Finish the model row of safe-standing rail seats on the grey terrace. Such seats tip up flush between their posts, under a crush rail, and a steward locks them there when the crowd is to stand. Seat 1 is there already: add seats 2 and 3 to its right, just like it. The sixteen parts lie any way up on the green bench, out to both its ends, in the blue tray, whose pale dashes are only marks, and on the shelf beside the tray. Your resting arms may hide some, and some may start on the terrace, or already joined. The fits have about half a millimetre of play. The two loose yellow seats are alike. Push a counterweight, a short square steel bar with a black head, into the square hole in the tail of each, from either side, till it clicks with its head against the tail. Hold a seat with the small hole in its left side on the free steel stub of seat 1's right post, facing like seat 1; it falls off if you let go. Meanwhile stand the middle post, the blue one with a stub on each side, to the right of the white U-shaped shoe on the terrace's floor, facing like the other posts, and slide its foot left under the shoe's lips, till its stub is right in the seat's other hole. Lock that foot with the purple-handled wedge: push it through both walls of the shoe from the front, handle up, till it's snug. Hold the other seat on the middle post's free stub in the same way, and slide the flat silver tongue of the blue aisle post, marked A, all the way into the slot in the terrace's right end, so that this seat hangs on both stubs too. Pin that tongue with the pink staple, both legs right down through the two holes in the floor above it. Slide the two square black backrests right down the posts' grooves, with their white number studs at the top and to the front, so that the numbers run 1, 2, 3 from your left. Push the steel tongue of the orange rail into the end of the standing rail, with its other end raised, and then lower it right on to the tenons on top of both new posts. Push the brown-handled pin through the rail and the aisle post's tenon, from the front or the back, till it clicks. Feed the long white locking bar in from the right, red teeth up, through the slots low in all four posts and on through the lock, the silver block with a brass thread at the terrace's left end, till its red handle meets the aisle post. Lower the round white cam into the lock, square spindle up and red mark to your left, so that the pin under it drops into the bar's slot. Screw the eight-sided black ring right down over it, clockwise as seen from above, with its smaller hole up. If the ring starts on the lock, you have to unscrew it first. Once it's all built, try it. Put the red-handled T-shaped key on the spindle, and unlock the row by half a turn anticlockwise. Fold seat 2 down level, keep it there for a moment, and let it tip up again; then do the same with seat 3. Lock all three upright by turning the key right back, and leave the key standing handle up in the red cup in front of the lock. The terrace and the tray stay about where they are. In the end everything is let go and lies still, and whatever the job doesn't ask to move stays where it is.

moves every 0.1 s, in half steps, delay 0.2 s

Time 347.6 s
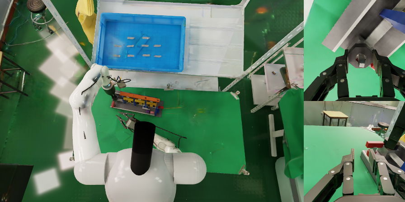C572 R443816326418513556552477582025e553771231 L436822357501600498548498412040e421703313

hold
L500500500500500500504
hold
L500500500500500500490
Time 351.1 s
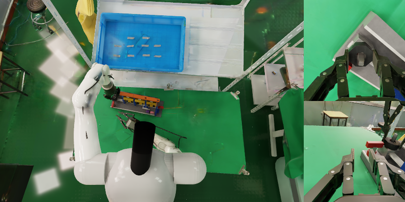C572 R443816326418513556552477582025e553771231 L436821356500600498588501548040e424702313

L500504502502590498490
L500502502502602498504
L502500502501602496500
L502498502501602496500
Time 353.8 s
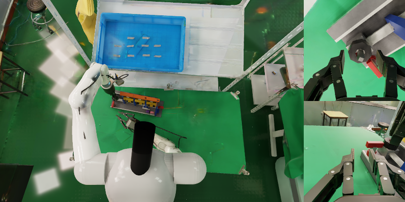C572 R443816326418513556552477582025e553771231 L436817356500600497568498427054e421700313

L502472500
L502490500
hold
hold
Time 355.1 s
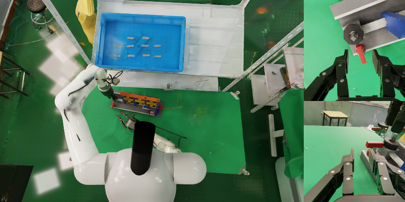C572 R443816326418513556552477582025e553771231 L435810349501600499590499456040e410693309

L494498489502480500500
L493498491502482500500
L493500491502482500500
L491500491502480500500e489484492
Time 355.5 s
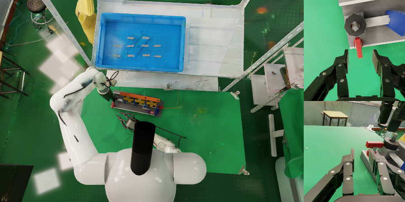C572 R443816326418513556552477582025e553771231 L435810346501600500595499469040e406691307

L493500495502486502500e495484495
L500498500
hold
hold
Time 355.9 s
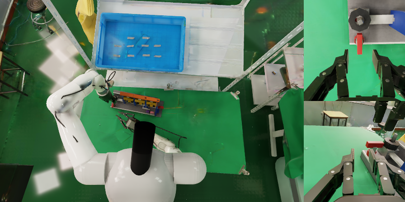C572 R443816326418513556552477582025e553771231 L433810344501600501598499480040e405689306

hold
L499518504502502502495
L499538504502504502495
L500530498
L500526498
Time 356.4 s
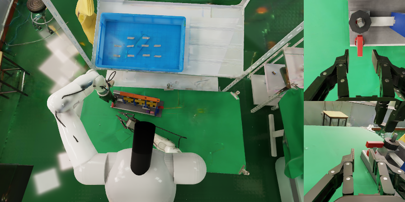C572 R443816326418513556552477582025e553771231 L434813345500600502598501479037e405690306

L501530504
L498532500
L498518500
L500514500
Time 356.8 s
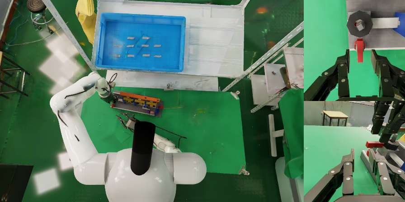C572 R443816326418513556552477582025e553771231 L434817345500600502598501479036e406694307

L500516502
L498518500
L498518500
L498518500
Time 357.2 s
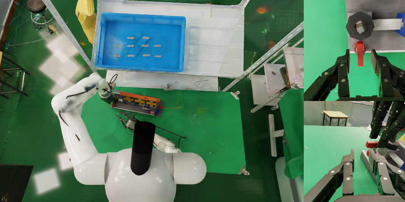C572 R443816326418513556552477582025e553771231 L434820345500600502598501479036e406696307

L500518500
L500512500
L500506500
hold
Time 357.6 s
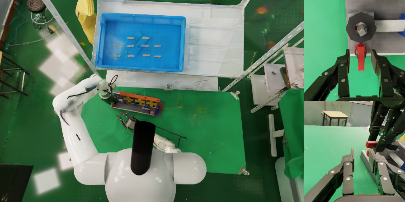C572 R443816326418513556552477582025e553771231 L434823345500600501598501479036e406697307

hold
hold
L498502500500500502464
L498500500500500502464
L500500498500500500476
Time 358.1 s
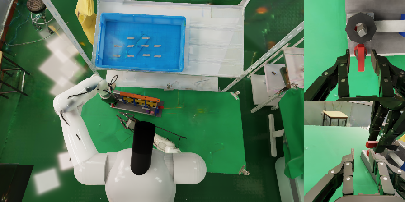C572 R443816326418513556552477582025e553771231 L434824345499600502598501479030e406698307

L498500498500500500485
L498500498500500500485
L498500498500500500485
hold
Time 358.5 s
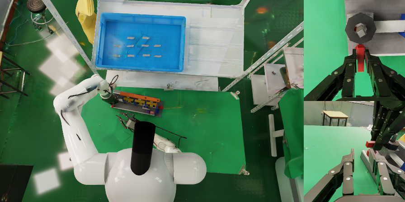C572 R443816326418513556552477582025e553771231 L434824345499600502598501478015e407698307

hold
L500494500
L498488500
L498466500
L500446500
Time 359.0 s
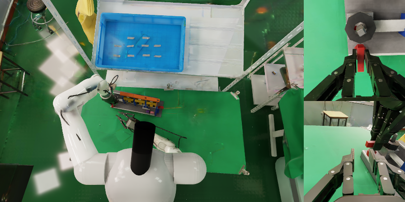C572 R443816326418513556552477582025e553771231 L434823345499600502598501478015e406696307

L500438500
L504438503
L504462503
L504486503
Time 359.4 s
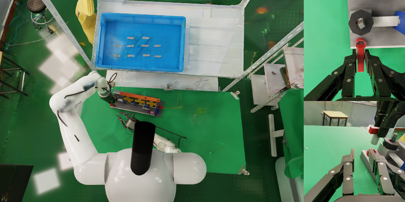C572 R443816326418513556552477582025e553771231 L433813344499600501598502478015e406692307

hold
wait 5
L500496502500532502490
L501494504500566502490
L503494507500574502490
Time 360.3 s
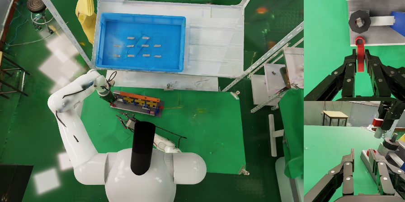C572 R443816326418513556552477582025e553771231 L434810345499600502596501473015e406689306

L501494506498572500490
L499494506498574500490
L501496504498574500490
L502498502498574502490
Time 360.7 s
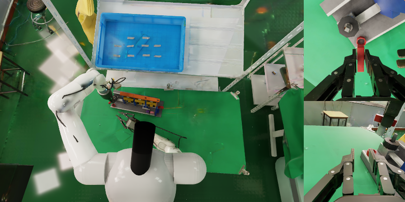C572 R443816326418513556552477582025e553771231 L434808346499600501562501422015e406689306

L502498502498572502490
L503496505498574500490
L501496504498574500490
L502496502498572500490
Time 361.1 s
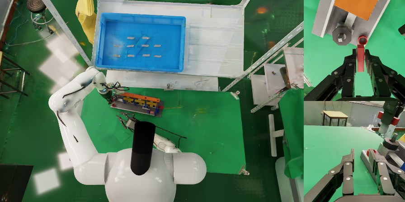C572 R443816326418513556552477582025e553771231 L434807347500600500510500400015e407690307

L502496502498572500490
L501496504500574500490
L502496502500574500490
L499496504498574502490
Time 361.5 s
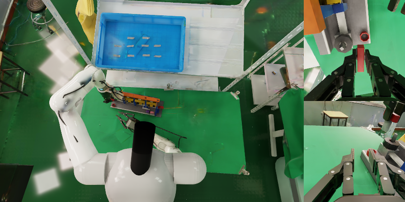C572 R443816326418513556552477582025e553771231 L435805348500600500455500411015e407690307

L499498504498574502490e515492506
L503498505500574500490
L501494506500572500490
L503496521500540500490
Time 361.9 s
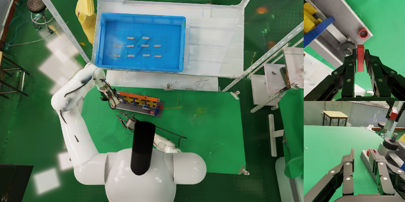C572 R443816326418513556552477582025e553771231 L435805348499600499414499450015e410690308

L505498531500508500490
L510502530
L511504524
L508504515
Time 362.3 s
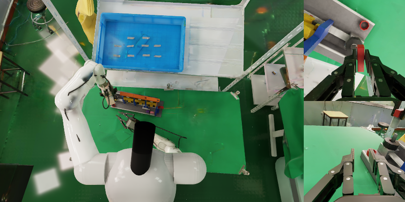C572 R443816326418513556552477582025e553771231 L435804354499600500406499466015e414690310

L507502509
L503502505e516494504
L504504501e510492501
hold
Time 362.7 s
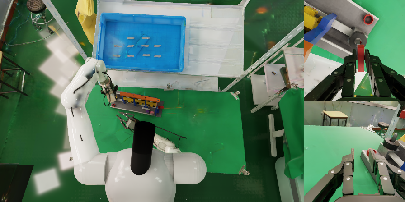C572 R443816326418513556552477582025e553771231 L436804356500600499406499466015e418691311

hold
hold
hold
hold
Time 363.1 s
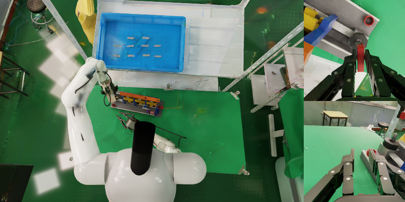C572 R443816326418513556552477582025e553771231 L436804356499600499406499466015e421691312

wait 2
L500504500496498499490
L502508498492498499490
L505512493488498496490
L507512491488498496490
L507508491492496499490e545520507
L509506493
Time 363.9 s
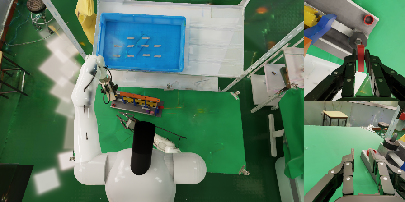C572 R443816326418513556552477582025e553771231 L436805357500600495406499465015e428694314

L501502496
L499502496
L499502496
L501502496
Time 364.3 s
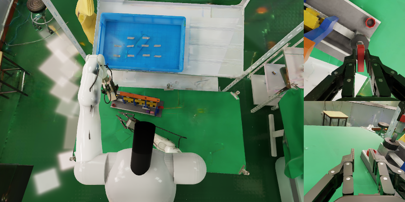C572 R443816326418513556552477582025e553771231 L437806356501600493407499464015e433696315

hold
hold
hold
hold
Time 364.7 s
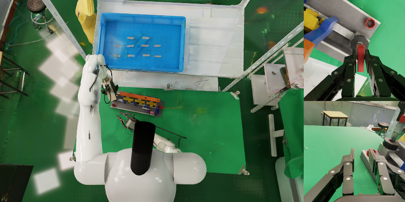C572 R443816326418513556552477582025e553771231 L437806356501600493407499464015e433696315

hold
L500502498500500500490
hold
L498502500
L498502502
L500504502e508506501
L501506504e512508502
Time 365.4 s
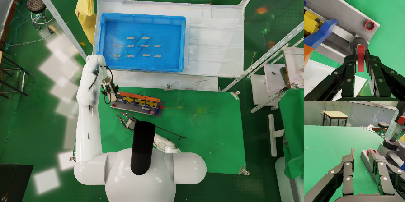C572 R443816326418513556552477582025e553771231 L437807355501600492407498464015e432696315

L500510502e516510502
L500512500e516510502
L500500500
hold
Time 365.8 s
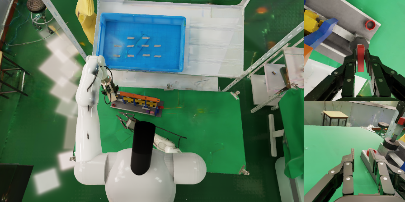C572 R443816326418513556552477582025e553771231 L437807355501600493407499464015e431696315

hold
hold
L500500500
L498498502498498500490
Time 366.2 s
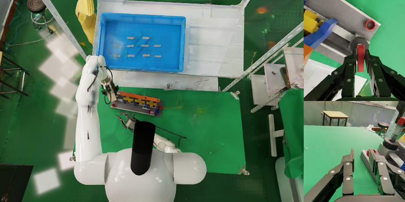C572 R443816326418513556552477582025e553771231 L437807355501600493407498464015e431696315

L498498502e520506503
L500502498
L500506500
L500508500
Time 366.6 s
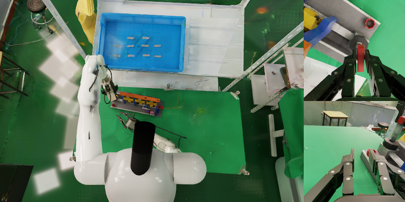C572 R443816326418513556552477582025e553771231 L436807356501600493407499463015e433697315

L500506502
L500506500
L500508500
L500506500
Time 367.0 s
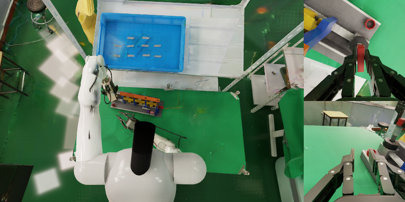C572 R443816326418513556552477582025e553771231 L436808356502600493407499463015e433698315

L500506500
L502506498
L502506498
hold
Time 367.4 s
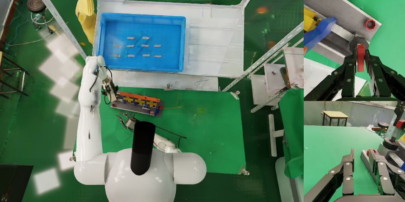C572 R443816326418513556552477582025e553771231 L436809356501600493407499463015e433698315

L500504500
L500508500
L500500500
L500500500500500500490
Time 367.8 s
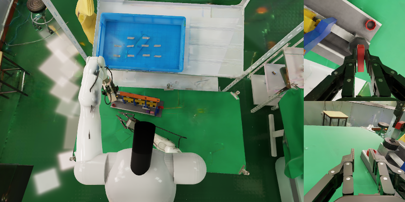C572 R443816326418513556552477582025e553771231 L436810356501600493407499463015e432699315

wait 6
L500500500504500501490
L500500502508500501490
L495498503510502501490
L497498504510498501490
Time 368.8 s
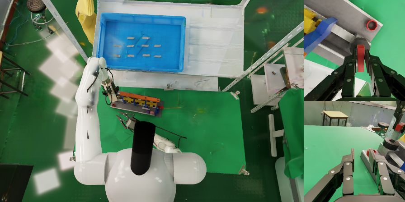C572 R443816326418513556552477582025e553771231 L437811356501600495407499463015e427697314

L497498506508498499490
L497498506
L497496504
L499496504
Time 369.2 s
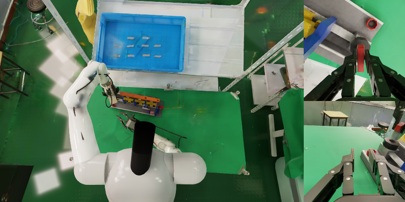C572 R443816326418513556552477582025e553771231 L437811356500600499407500464015e418695312

L497498504
hold
hold
hold
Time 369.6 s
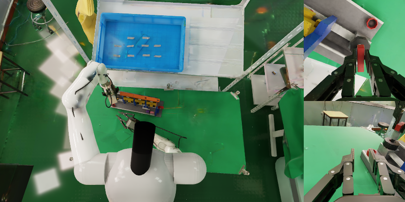C572 R443816326418513556552477582025e553771231 L437811356501600499407500463015e417695311

hold
hold
L500498502500456500490
L500502502500414500490
L500506502500404502490
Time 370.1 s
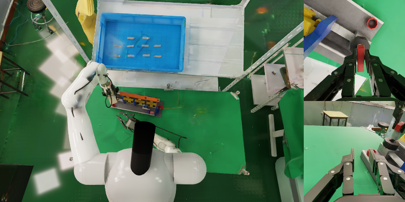C572 R443816326418513556552477582025e553771231 L437811356501600499413500450015e417694311

L498506502500404502490
L498502500500404502490
L496500499500404500490
L496504499498404500490
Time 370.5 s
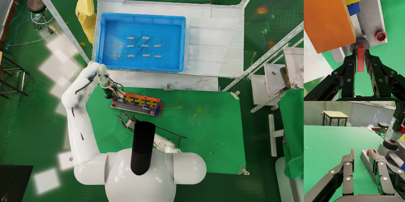C572 R443816326418513556552477582025e553771231 L437811356501600500462500408015e417694311

L496508497498402500490
L497510495498402502490
L495508495498404502490
L495504493498404502490
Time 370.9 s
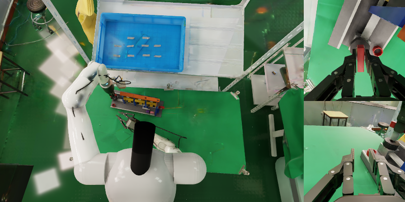C572 R443816326418513556552477582025e553771231 L437811357502600500544500410015e418693312

L497500493498404502490
L497498491498404502490
L499500492498404502490
L499504492496404501490
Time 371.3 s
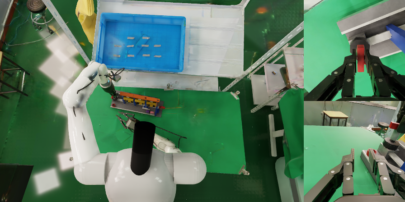C572 R443816326418513556552477582025e553771231 L436811357501600501594500465015e419692312

L501508490496404499490e506514503
L504512488498430500490e500516502
L501514490498454500490
L503510490498468500490
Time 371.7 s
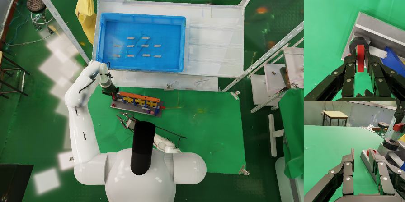C572 R443816326418513556552477582025e553771231 L436811358500600501597500525015e420693312

L503506490496476499490
L503506490498488500490
L505504491
L505500491
